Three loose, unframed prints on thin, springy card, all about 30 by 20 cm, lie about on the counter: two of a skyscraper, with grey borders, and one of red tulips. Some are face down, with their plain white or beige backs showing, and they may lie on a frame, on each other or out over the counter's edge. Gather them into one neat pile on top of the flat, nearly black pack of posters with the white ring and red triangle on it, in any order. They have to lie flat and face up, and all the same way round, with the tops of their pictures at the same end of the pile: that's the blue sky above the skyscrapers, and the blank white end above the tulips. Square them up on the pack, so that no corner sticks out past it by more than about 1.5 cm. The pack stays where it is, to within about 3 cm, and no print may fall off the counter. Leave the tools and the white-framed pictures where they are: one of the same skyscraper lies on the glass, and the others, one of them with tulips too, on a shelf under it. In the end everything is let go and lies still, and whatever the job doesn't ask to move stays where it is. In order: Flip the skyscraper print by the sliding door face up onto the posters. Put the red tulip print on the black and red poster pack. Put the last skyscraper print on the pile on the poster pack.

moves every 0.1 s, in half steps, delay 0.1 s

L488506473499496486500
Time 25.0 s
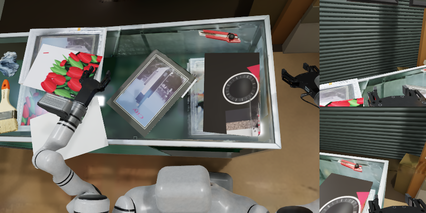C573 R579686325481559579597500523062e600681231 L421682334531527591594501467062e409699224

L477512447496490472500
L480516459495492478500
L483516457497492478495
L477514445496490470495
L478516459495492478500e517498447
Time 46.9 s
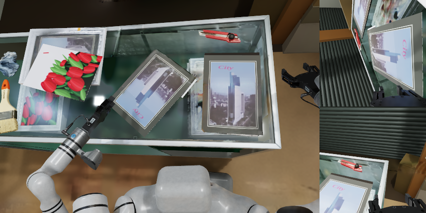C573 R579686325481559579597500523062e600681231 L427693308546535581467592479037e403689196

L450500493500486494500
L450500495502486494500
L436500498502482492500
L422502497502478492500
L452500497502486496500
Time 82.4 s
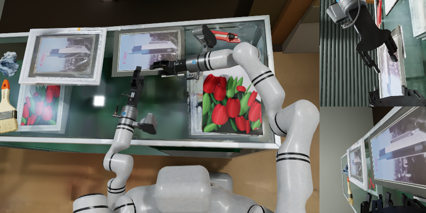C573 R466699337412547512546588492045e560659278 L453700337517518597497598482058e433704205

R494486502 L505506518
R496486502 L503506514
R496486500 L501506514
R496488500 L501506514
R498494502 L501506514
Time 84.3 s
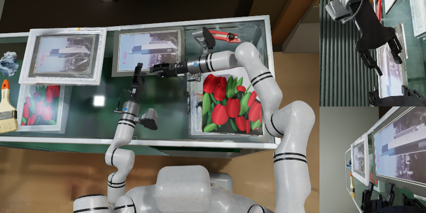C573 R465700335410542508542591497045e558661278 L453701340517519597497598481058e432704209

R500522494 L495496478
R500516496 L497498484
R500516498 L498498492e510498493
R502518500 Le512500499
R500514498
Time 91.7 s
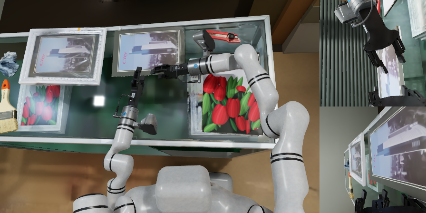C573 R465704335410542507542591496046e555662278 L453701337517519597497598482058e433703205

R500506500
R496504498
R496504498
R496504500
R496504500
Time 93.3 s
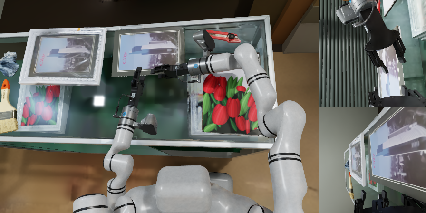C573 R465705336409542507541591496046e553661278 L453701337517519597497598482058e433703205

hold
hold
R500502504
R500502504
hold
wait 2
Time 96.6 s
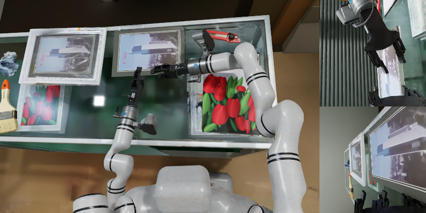C573 R465705336409541507541591496045e552661279 L453701337517519597497598482058e433703205

R502492498502510498500
R504484500500516500500
R506486498544490497500
R504490502585464489500
R498490498593456488506
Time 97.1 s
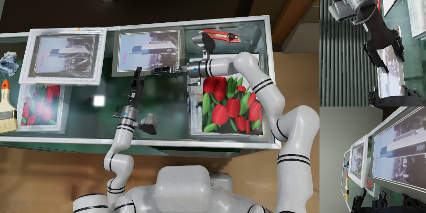C573 R466704336411543514545587518045e563666276 L453701337517519597497598482058e433703205

R494490496591454487506
R494492494591454487506
R494492496591454489500
R494492496593454490505
R494494496593456488500
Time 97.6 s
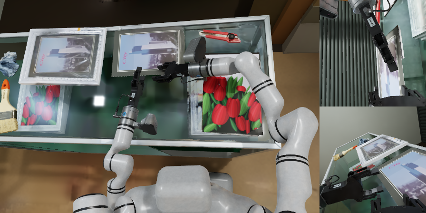C573 R466704336411543514528527592053e562667275 L453701337517519597497598482058e433703205

R493500510551480493500
R493506522510502501500
R492506526500506504500e476506501
R491502517500504504500
R489502511498504502500
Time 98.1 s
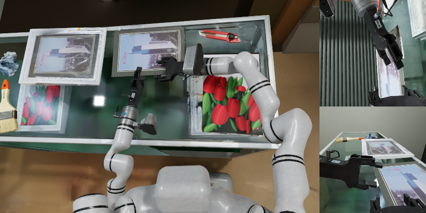C573 R466706341411543518518496598056e559669275 L453701337517519597497598482058e433703205

R489496509
R492496506
R494500500
R494500498
R494498500
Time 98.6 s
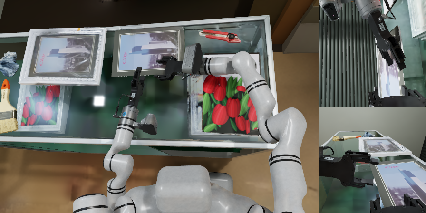C573 R465709343412543520520496598056e555668276 L453701337517519597497598482058e433703205

R494502500
R494502498
R496504496e500506496
R496502496
R498502496
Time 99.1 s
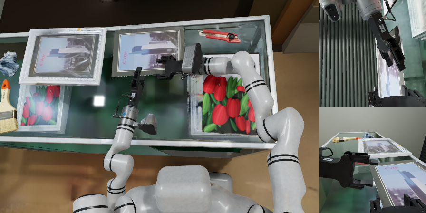C573 R465709343411542520521497598056e554668276 L453701337517519597497598482058e433703205

R498502496
R498502496
R498502496
R498502496
R498502496
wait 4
R500502502
R502502506
R502502508
R501502510
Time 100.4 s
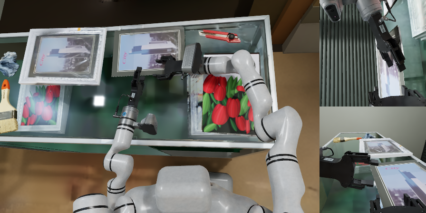C573 R464709343411542519519497598056e552667276 L453701337517519597497598482058e433703205

R501502510
R502502508
R502502506e508508496
R504502506e510510497
R504502504e510510497
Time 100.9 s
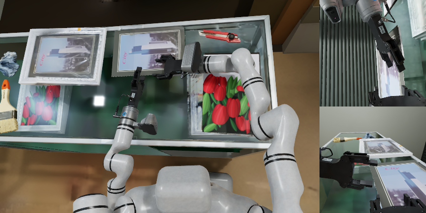C573 R464709344411542519519497598056e550665277 L453701337517519597497598482058e433703205

R504502504e510510497
R504502504
R504502504e508506498
R504502504
R504502504
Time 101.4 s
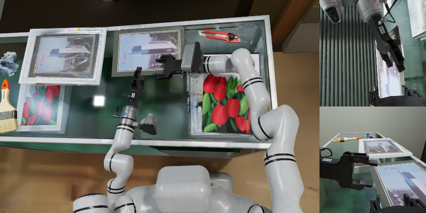C573 R464709344411542519519497598056e550665277 L453701337517519597497598482058e433703205

R504502504e508506498
R504502504e510506497
R504502504e510508497
R504502504e510508497
R504502504e510508497
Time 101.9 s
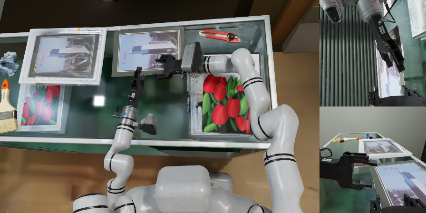C573 R464709344411541519519497598056e550665277 L453701337517519597497598482058e433703205

R502498502e512510497
R502494502504502498500e514510497
R502490502506500498500
R504488502508496498500e506498500
R502488504506498500500
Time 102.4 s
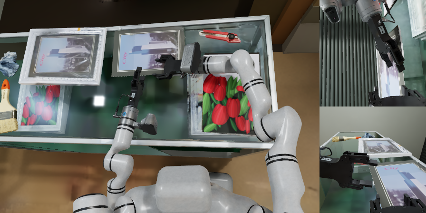C573 R464709344412542520519495598056e552667276 L453701337517519597497598482058e433703205

R500490504
R500490504
R500490502
R500490502
R498490502
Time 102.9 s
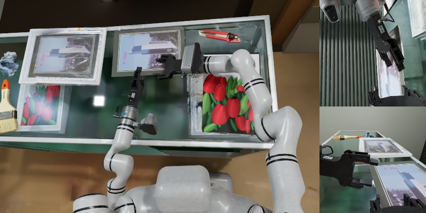C573 R465709344412543520519493598056e552667276 L453701337517519597497598482058e433703205

R498492504
R498492502
R498492500
R500496502
hold
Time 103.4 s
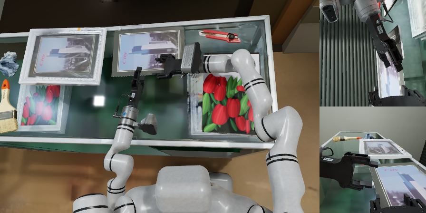C573 R465708344412542520519493598056e552667276 L453701337517519597497598482058e433703205

hold
R496496498
hold
hold
hold
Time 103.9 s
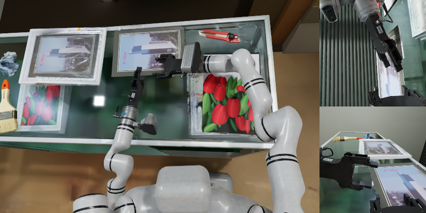C573 R464708344411542520519493598056e553667276 L453701337517519597497598482058e433703205

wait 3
R500504494496502500500
R501506490492504502500
R502510492
R502514496
R500510500
R500506506
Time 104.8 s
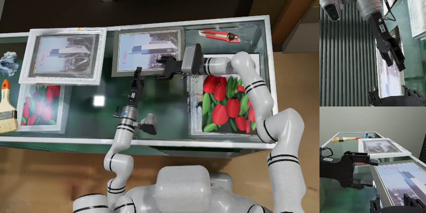C573 R465709343412542521521496598056e554669275 L453701337517519597497598482058e433703205

R499504512
R499504512498504498500
R500504508e502504498
R504506506
R504506502
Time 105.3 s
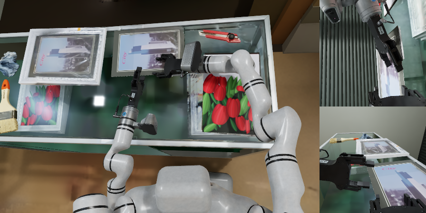C573 R464709345412542522522497597057e552667276 L453701337517519597497598482058e433703205

R502506500
R502506500
R502506500
R502506500
R502506500
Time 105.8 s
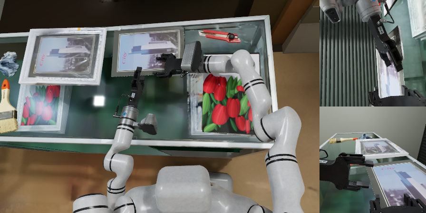C573 R465709346412542522523497597057e552667276 L453701337517519597497598482058e433703205

R502506500
R500506500
R500504500
R502504500
R502506500
R502506500
R502504498 L479496523488500503500
R502504498 L459492544478502505500
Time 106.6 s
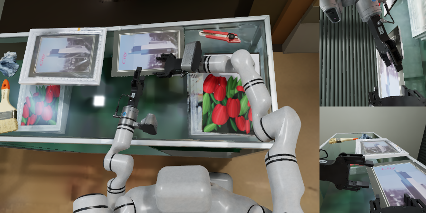C573 R465709346412542522523497597057e552667276 L453701337517519597497598482058e433703205

R502504500 L467482552478508507500
L477480545473510508500e383464645
L472484538465506510500e387438652
R501502482 L470482524465504516500
R500502466 L479484511465502514500
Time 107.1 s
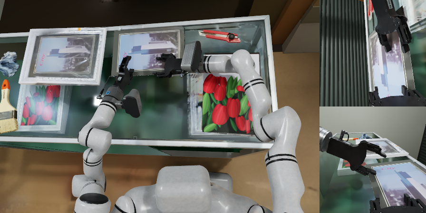C573 R465709345412542522523497597057e553668276 L442700347518547587494588453058e412697239

R499504442 L486486499463502512500
R500502430 L484486497463500510500
R503502452 L490488499480500507500
R503502452 L492488496482498507500
R500500436 L493498484470496506500
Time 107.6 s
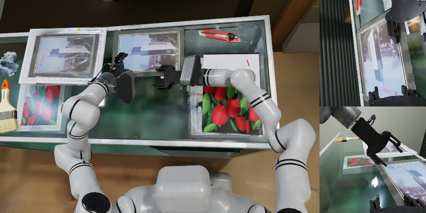C573 R464709334412542522523496597057e564677269 L439698347514569571488573432058e405681262

R499502446 L494490492480498505500
R501502446 L497490488480496503500
R500500434 L497500476470494504500
R499500446 L499494484480496503500
R501500448e518520471 L499492482480496503500e495444522
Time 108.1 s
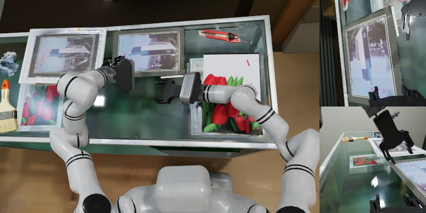C573 R463709320412542522523497597057e572683262 L438699341509585552488553416058e408667273

R498500432e520524463 L498498474470496504500e496430526
R495502442 L493490486480496505500
R495502442 L495492486480494503500
R498500430 L500500474472494504500
R497500442 L501496482480496503500e505448512
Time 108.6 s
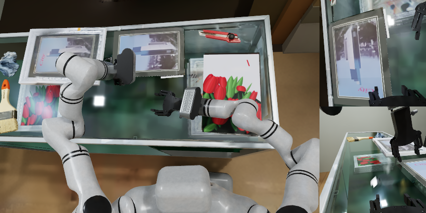C573 R463709307412542523524496597057e576687255 L437699336505595532491533406058e410655279

R501500452 L503494482480498503500e503446510
R499500446 L495492484478496503500
R497502442 L499492484480496503500
R498502462 L501494490488496501500
R498500468 L500496492490498501500
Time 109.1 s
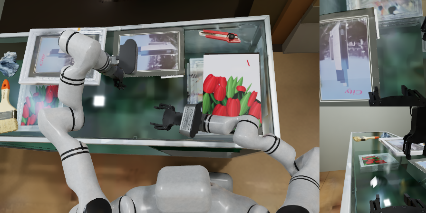C573 R462709296412542523523496597057e579690249 L438699331502599514493514401058e414645282

R498502466 L499498490490498501500e504470502
R498502464 L501498490490498501500e504468500
R498502470 L498494496492496500500
R500502472 L500494498494498500500
R500502472 L500496496494498502500
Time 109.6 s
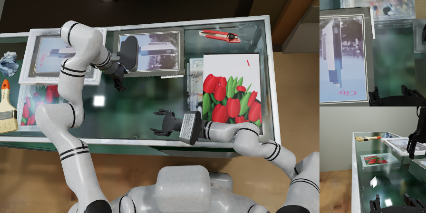C573 R462709291412542523524495597057e579692246 L438699328501600505494505400058e417639283

R500502474 L500498494494498502500
R498502474 L500500494494498502500
R499502478 L500500494494500500500e504480500
R499502482 Le500484498
R501502488 L500494504
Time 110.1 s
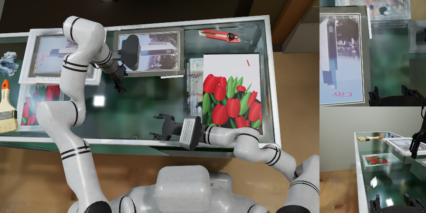C573 R462709288412542523523495597057e579694244 L438699326500600499495499400058e419637284

R499502488 L500496504
R499502488 L500498504
R501502488
R500500492
hold
